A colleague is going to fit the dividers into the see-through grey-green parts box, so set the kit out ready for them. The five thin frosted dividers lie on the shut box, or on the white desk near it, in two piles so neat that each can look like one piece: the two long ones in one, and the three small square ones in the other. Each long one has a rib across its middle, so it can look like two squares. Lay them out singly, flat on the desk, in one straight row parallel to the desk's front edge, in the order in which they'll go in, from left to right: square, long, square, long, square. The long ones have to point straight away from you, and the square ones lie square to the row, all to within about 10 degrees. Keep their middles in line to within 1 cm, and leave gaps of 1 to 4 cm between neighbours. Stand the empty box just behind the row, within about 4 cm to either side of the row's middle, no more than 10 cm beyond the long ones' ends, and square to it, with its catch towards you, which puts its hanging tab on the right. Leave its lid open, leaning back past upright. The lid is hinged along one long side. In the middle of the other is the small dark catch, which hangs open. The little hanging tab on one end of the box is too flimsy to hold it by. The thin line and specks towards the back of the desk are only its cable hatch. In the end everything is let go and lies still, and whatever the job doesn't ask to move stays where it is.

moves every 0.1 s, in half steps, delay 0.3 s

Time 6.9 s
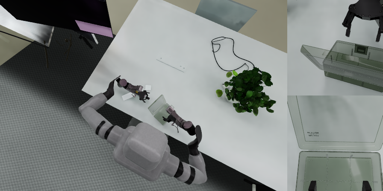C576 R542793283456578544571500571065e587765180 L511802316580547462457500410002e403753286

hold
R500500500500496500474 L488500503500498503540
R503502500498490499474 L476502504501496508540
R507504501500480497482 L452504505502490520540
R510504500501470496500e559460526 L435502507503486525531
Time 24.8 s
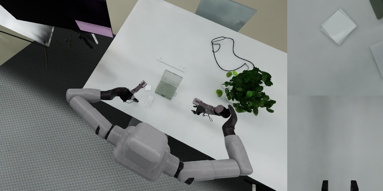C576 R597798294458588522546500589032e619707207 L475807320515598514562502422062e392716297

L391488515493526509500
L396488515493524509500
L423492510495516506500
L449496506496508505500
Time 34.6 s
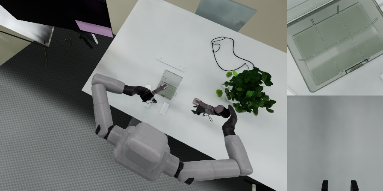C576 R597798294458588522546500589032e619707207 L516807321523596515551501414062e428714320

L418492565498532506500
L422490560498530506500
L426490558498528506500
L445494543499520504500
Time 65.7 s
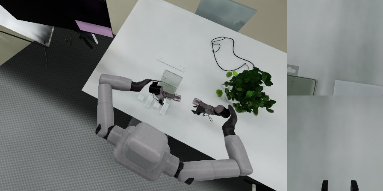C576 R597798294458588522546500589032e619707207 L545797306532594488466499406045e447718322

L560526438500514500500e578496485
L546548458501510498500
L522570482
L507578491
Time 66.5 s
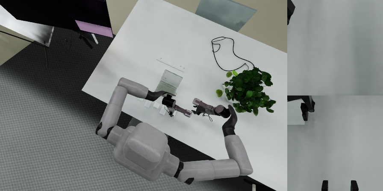C576 R597798294458588522546500589032e619707207 L562813287530594484454499411045e469725318

L503504505
L503500502
hold
hold
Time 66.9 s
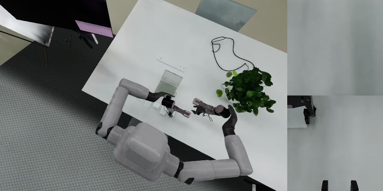C576 R597798294458588522546500589032e619707207 L562817288530594483454499411045e471726317

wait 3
L502498501501500498523
L502498501500500500523
L501498498500500500516
L500500500
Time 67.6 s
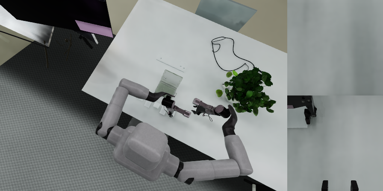C576 R597798294458588522546500589032e619707207 L562817288531594484454500411051e471726317

hold
hold
hold
L498492499
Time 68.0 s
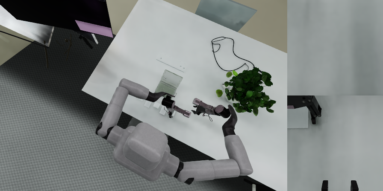C576 R597798294458588522546500589032e619707207 L562817288531594484454500411067e471726317

L500484500
L488472511
L477466520501496498500
L450468537500492497500
L430472549500488497500
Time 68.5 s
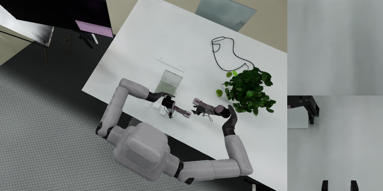C576 R597798294458588522546500589032e619707207 L561814287531594484454500411067e468725318

L415478562500486497500
L409480560501486496500
L406482563501484496500
L405484562499484494500
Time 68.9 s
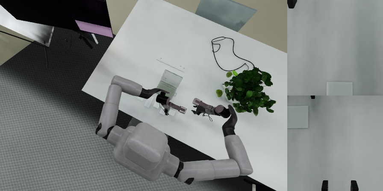C576 R597798294458588522546500589032e619707207 L549809296533593485460500408067e454721321

L406484563499486494500
L403484564500486497500
L405482565500484497500
L405482565501484496500
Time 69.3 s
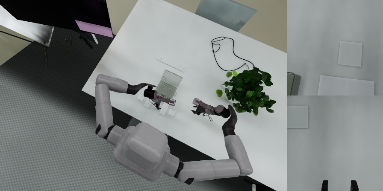C576 R597798294458588522546500589032e619707207 L530805308538592489469501405067e432717321

L405482562501484496500
L405482562498484496500
L406482563498484496500
L407482566501484496500
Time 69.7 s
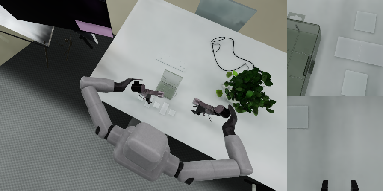C576 R597798294458588522546500589032e619707207 L512802320541591493479502402067e413712314

L409484563501484496500e434500442
L414486560501484496500e444504445
L437490544500488497500
L456494529500492500500
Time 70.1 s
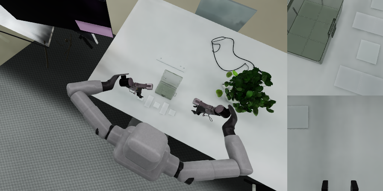C576 R597798294458588522546500589032e619707207 L494799332545589496488501401067e399709305

L480496515
L493498509
L499498504
L499498504
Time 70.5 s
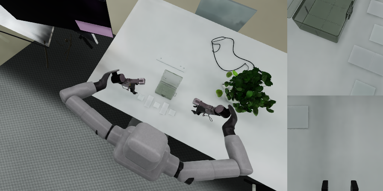C576 R597798294458588522546500589032e619707207 L484797337545589498494501400067e393710299

L499498504
L499498504
hold
hold
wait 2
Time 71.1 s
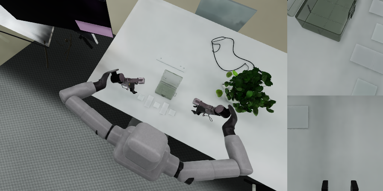C576 R597798294458588522546500589032e619707207 L484797338545589498494501400067e392710298

hold
hold
hold
hold
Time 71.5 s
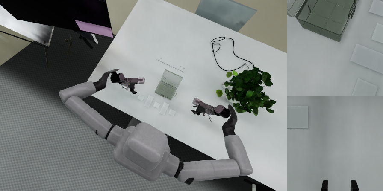C576 R597798294458588522546500589032e619707207 L484797338545589498494501400067e392710298

hold
hold
hold
hold
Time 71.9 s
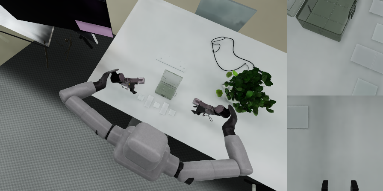C576 R597798294458588522546500589032e619707207 L484797338545589498494501400067e392710298

hold
hold
hold
hold
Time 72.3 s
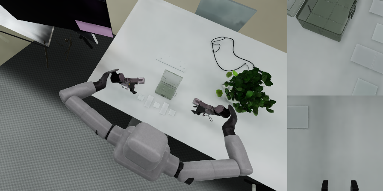C576 R597798294458588522546500589032e619707207 L484797338545589498494501400067e392710298

done
